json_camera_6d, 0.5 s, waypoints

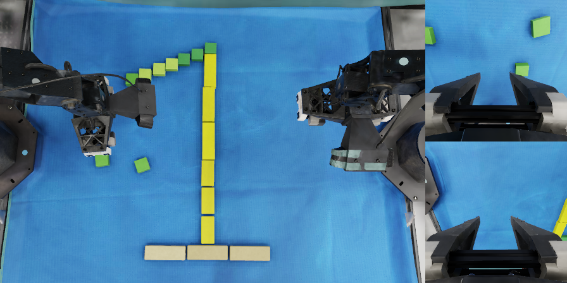R 215 -44 670, -1 23 97, -100 -1 -1, 47. L -221 -32 751, -2 23 97, 10 97 -23, 46. Camera 801, 2 -23 -97
{"right": {"position": [0.215, -0.044, 0.670], "rotation": [-0.008, 0.973, -0.229, -1.000, -0.010, -0.007], "gripper": 0.047}, "left": {"position": [-0.221, -0.032, 0.751], "rotation": [0.995, -0.088, 0.046, 0.096, 0.969, -0.229], "gripper": 0.046}}

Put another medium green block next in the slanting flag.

{"right": {"position": [0.216, -0.044, 0.669], "rotation": [-0.007, 0.972, -0.234, -1.000, -0.011, -0.015], "gripper": 0.048}, "left": {"position": [-0.238, 0.016, 0.737], "rotation": [0.990, -0.130, 0.055, 0.139, 0.964, -0.227], "gripper": 0.047}}
